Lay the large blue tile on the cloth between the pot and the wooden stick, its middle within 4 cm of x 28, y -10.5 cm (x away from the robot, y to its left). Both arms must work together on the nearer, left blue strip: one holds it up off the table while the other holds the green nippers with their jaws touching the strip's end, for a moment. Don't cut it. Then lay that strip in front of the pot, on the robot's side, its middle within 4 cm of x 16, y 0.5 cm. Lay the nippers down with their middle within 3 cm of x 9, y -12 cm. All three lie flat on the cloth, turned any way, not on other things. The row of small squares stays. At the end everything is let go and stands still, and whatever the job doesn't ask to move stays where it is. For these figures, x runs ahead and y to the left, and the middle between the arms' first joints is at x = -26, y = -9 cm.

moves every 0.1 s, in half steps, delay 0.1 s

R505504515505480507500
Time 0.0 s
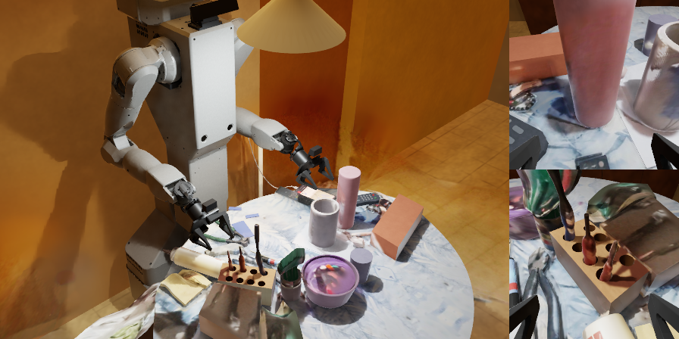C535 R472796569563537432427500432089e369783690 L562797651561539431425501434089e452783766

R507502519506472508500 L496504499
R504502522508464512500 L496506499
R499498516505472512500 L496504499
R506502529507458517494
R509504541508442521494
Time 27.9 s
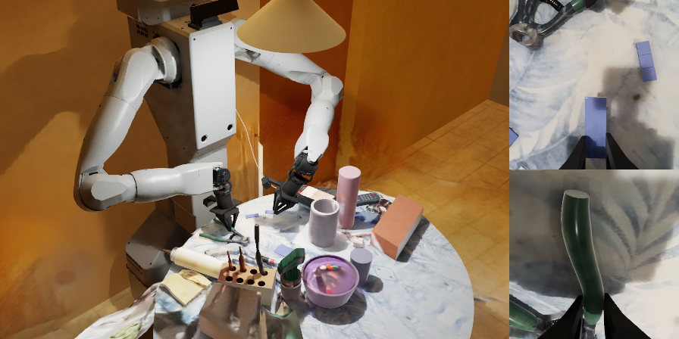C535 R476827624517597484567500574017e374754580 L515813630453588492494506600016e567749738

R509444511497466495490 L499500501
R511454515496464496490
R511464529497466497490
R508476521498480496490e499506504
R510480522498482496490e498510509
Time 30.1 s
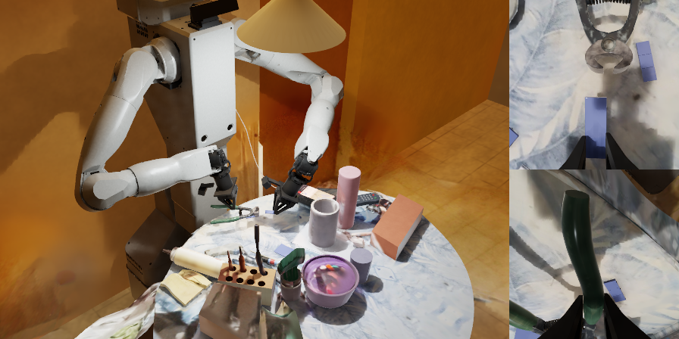C535 R478815639527596496519499598017e376752578 L515813630453588492494506600016e567749738

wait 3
R505498497
R512498492
R514498491
R511500491
R510500495
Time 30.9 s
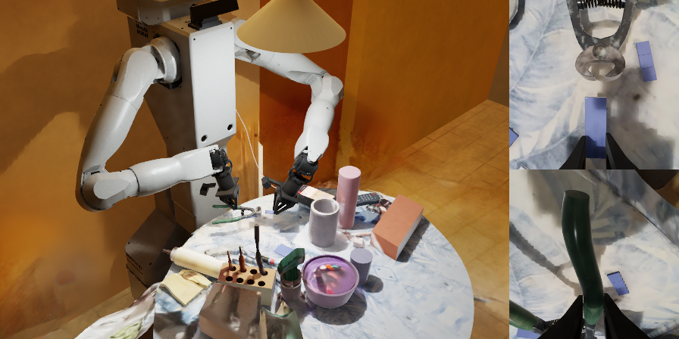C535 R480814637528596496519499598017e377752577 L515813630453588492494506600016e567749738

R511502497
R515502498
R510502498
R510502501
R510502501
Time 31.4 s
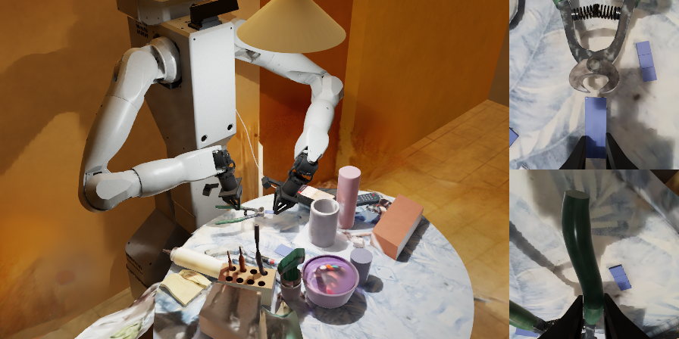C535 R483814636528596496519499598017e379752577 L515813630453588492494506600016e567749738

R514502499
R514500499e522498493
R517500499e522498493
R518498498
R518498498 L494498500
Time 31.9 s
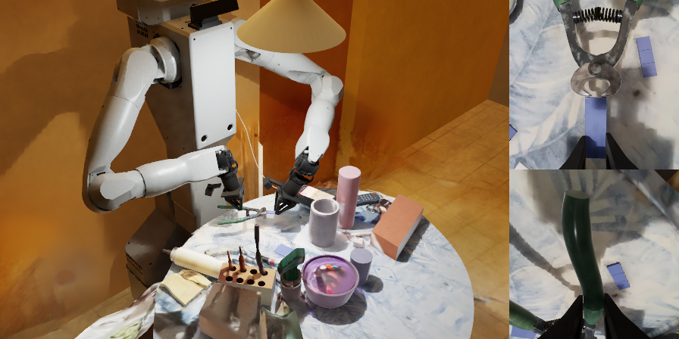C535 R485815637526596496519499598017e382752576 L517814630454588492494505600016e568748738

R500500500 L493496499
R500500500 L492496500
L490496499
L493498499
L496498499
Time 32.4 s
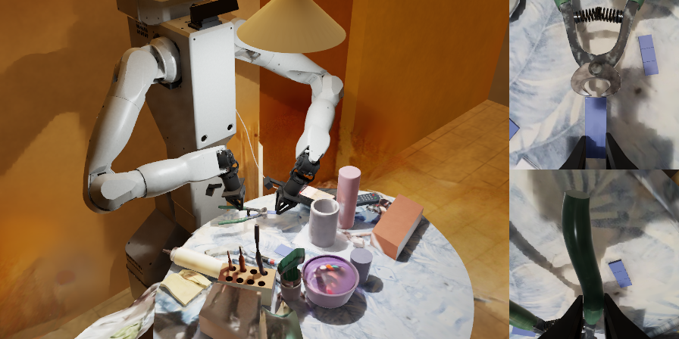C535 R485815636527596495519499598017e382753576 L517813630454588492493505600016e568748739

R506500500 L496498499
R504500501 L494498500
R504500501 L494498500
R504500501 L496498499
L496498499
L496498499
L496498499
L496498499
L494498500
L494498500
L496498499
L496498499
L496498499
L494498500
L496498499
L496498499
L496498499
R508504494500502500490 L517502502500488497490
R512508489 L539506505501474493490
R515520486500502503490 L549520514502466489490
R513532485502504504490 L555534525504464487490
R509538487502504504490 L555544531505464486490
R504536490 L553546531508468485490
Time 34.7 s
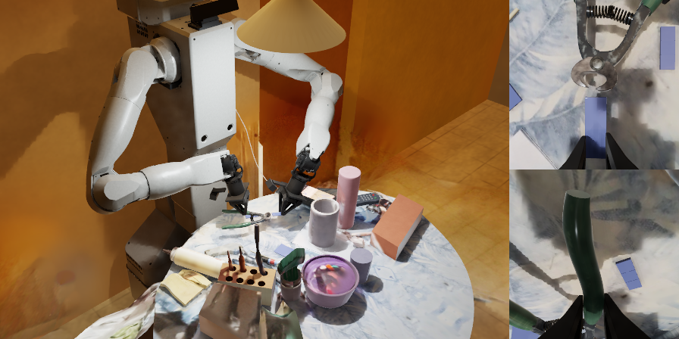C535 R489819634526597496521499598017e384754577 L522816631461590482472507596016e567748744

R500526497500502503490 L541536523507478490490
R495522503 L533530514504482490490
R495518503 L530530508504484490490
R494516500500502503490 L526530510504486493490
R494514500 L525528509504490493490
